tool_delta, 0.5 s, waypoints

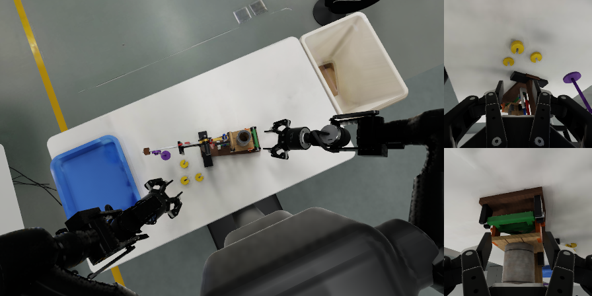R 170 835 130, -60 80 8, -9 3 -100, 62. L -163 778 -47, 30 89 34, -63 -9 77, 49. Camera 926, 0 99 12, 100 0 0

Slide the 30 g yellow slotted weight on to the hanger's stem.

R500500500500500500501 L522496568499496481501
